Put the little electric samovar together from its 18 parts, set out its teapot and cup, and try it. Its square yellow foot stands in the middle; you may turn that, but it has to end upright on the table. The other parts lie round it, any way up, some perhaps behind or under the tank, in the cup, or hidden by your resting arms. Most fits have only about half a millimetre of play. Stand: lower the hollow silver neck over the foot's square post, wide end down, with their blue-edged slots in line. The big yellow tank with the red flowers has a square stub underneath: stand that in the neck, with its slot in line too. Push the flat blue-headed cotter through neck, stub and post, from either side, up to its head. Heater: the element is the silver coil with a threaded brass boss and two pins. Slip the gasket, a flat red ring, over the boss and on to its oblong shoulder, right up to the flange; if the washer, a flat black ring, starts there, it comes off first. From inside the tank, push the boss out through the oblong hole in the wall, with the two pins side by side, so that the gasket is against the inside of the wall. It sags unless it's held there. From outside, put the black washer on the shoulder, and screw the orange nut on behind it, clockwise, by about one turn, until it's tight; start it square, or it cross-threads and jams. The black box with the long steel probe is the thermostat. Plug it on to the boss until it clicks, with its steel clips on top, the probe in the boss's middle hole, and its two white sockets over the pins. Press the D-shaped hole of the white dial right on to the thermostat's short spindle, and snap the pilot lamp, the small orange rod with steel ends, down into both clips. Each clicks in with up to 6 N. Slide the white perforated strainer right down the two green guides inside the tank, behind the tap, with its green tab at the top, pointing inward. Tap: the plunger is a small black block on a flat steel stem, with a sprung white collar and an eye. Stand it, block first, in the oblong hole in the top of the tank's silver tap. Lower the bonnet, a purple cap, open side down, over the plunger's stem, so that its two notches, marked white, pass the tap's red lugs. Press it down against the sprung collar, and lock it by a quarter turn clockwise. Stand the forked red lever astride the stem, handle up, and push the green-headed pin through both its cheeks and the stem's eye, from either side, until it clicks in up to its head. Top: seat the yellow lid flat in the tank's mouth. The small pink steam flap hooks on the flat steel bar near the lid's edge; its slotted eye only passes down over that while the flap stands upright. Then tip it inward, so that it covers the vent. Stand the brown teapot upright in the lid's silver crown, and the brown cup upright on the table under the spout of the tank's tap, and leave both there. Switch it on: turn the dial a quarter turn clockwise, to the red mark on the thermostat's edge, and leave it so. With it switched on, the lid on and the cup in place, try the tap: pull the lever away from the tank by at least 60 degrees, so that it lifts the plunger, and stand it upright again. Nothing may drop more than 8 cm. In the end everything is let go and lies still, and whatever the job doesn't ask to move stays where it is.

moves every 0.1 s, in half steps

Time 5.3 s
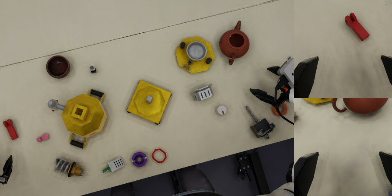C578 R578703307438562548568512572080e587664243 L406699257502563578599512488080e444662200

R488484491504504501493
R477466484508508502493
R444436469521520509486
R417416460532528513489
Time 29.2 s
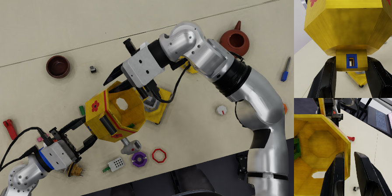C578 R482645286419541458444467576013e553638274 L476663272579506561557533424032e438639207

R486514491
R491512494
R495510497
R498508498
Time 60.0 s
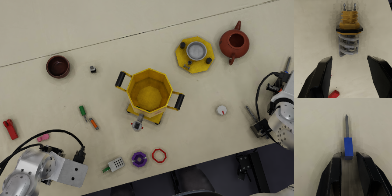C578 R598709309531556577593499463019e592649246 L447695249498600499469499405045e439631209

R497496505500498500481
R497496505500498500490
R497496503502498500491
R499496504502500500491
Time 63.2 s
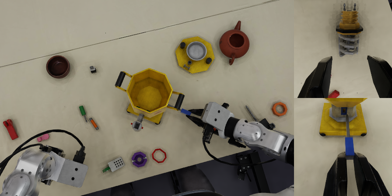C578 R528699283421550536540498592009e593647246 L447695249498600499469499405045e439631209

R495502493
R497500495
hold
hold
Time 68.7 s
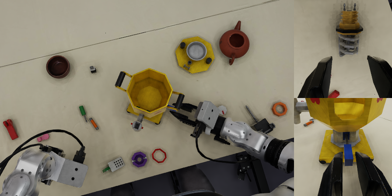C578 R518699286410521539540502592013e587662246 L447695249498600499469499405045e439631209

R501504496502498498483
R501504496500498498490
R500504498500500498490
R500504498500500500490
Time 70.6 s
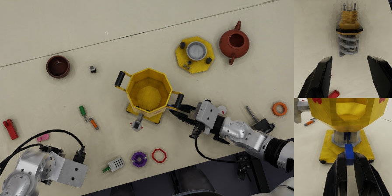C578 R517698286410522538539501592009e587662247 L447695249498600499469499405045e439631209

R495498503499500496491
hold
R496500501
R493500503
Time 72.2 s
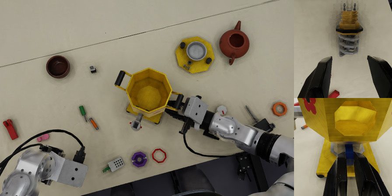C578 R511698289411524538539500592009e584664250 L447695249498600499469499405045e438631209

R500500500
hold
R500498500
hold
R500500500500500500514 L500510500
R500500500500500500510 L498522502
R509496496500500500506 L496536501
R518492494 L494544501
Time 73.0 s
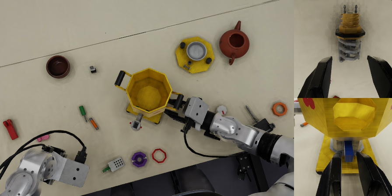C578 R513699289411526538539500592019e585663249 L447699249499600499468499405045e438633210

R529480482504498501500 L494542501
R536472475508494502500 L493538503
R527454463523482497500 L493528503
R511440453537472492500 L496522501
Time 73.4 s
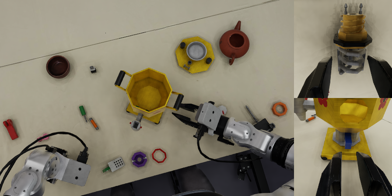C578 R519695284410526536535492593019e589657247 L447706249499600499468499405045e438637211

R490436438551462485506 L496512499
R477440431558456480506 L498506500
R469450429563452477509
R468460433565452476507
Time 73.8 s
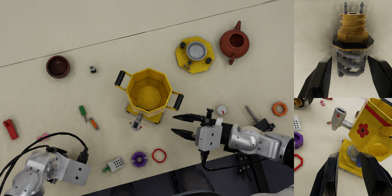C578 R517686273407529521507457590028e592648246 L447707249499600499468499405045e438637212

R464470441565454476509
R463478446565454476507
R456484457565456474509
R453490463565456474507
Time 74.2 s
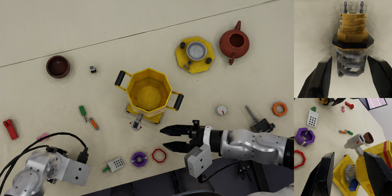C578 R509681265408537508476427564040e591647249 L447707249498600499468499405045e438637212

R444492469565456474507
R440496474564456472500
R429500480562458471500
R422504484562460471500e407554565
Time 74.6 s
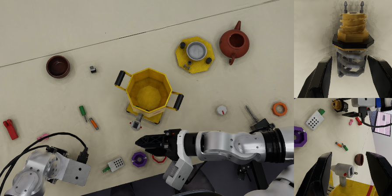C578 R496679259413549498452415522045e582653258 L447707249498600499468499405045e438637212

R431508488549470476500e410544553
R447510500539482480500
R473510508524494487500 L500500500502500500460
R490506506512498494500 L500500500502500500460
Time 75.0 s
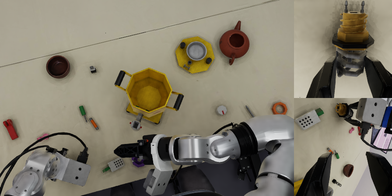C578 R487680257418558498442418499045e569658265 L447707249498600500469499405033e438637212

R501504504 L500500500502500500468
L498500500500500500468
L500500500500500500468
hold
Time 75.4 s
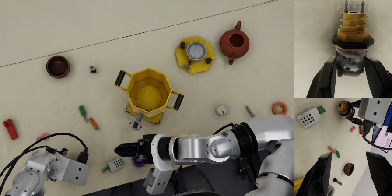C578 R487680258419558499442419498045e569658265 L447707249498600500469499405033e438637212

hold
hold
hold
L500492500
L500484500
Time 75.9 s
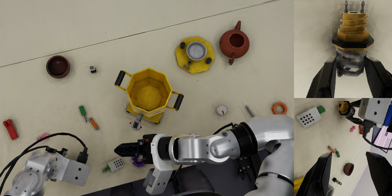C578 R487680258419558499442419498045e569658265 L446706249498600500469499405033e438637211

L506468501499500496490
L515456506500498492490
L538456513499490477490
L558460517496484462490
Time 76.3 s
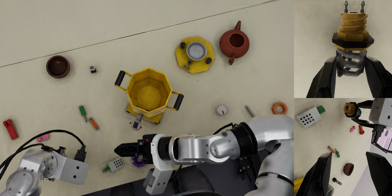C578 R487680258419558499442419498045e569658265 L449700250504600499473500404033e438634211

L578466526494476447490
L589468531491470439490
L593470534492468435490
L589470533494466437490
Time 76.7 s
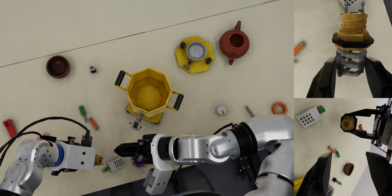C578 R487680258419558499442419497045e569658265 L462697254534594497487502401033e438637213

L570472526495474450490
L553476520496480462490
L529484515501490480490
L516488510502496490490
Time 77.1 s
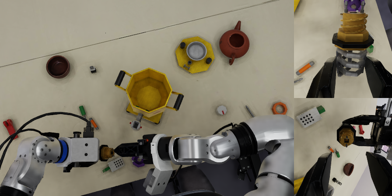C578 R487680258419558499442419497045e569658265 L471694257555584500501499400033e438640215

L508490508
L509490506
L507490506
L509490506
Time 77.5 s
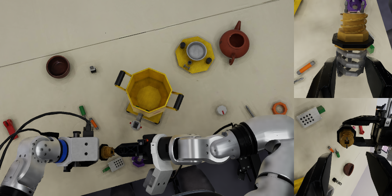C578 R487680258419558499442419497045e569658265 L471694257555583501502499400033e438640215

L507492506
L505494503
L504496501
hold
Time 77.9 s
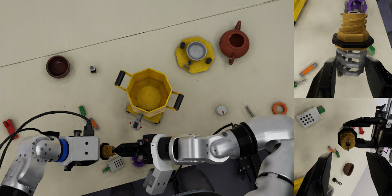C578 R487680258419558499442419497045e569658265 L472693258556583501502500400033e438640215

hold
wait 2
R489506502
R479514501502502500500
R472522504504506499500
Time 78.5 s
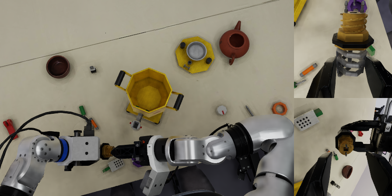C578 R485680257418557498443418497045e567659266 L472693258556583501501501400033e438640215

R473526508504508499500
R475526509504506499500
R488518509502506498500
R488514508
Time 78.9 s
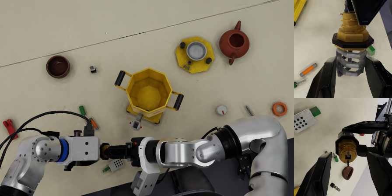C578 R481684257418558502442418496045e562662266 L472693258556583501501501400033e438640215

R488512506
R487514505
R487512505
R487512505
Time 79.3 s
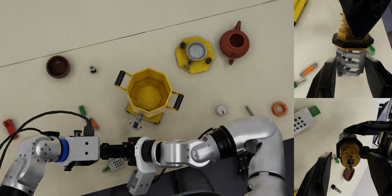C578 R479686258419558503442419497045e560663266 L472693258556583501501501400033e438640215

R487510505
R490508506
R495504505
R498502502
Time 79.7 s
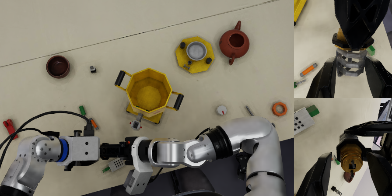C578 R477687258419558503442419497045e559664266 L472693258556583501501501400033e438640215

R498500502502500500460
R498500502502500500460
R502502502500500498466
R502502502500502498466
R500502502500500500466
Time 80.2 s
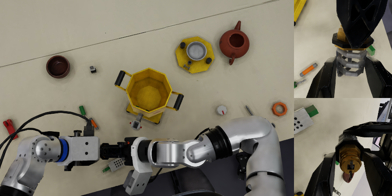C578 R477687258418558503442419497034e558664266 L472693258556583501502501400033e438640215

hold
hold
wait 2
R504498501
R506496499
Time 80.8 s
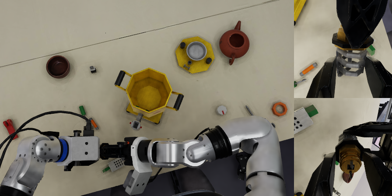C578 R477687258418557503442418496034e559664266 L472693258556583501502501400033e438640215

R510494500
R515490499
R513490499
R513490499
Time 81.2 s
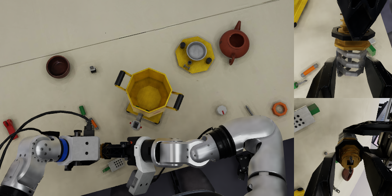C578 R479686258418557503442418495034e560663266 L472693258557582502501501400033e438640215

R513490499
R513490499
R513488497
R513488495
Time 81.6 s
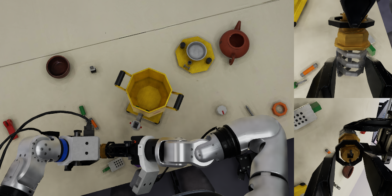C578 R481685258418558504442419495034e562662266 L472693258556583502502501400033e438640215

R512490494
R512488494
R513488497
R513488497
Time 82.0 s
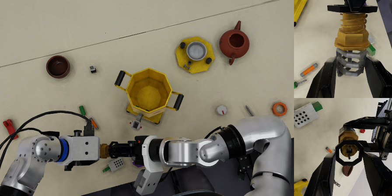C578 R483683258418558504442418495034e565661266 L472693258556583502502501400033e438640215

R513490495
R513488495
R512490494
R508492494
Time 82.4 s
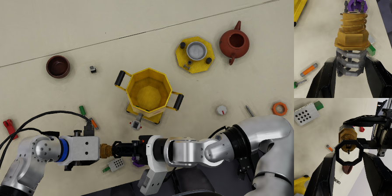C578 R485682259418558504442418496034e566660266 L472693258556583502502501400033e438640215

R503496495
R503498497
R501498496
R501498496
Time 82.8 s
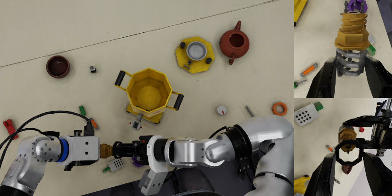C578 R485681258418557504442418496034e567660266 L472693258556583502502501400033e438640215

hold
hold
hold
hold
R510502500501498496490
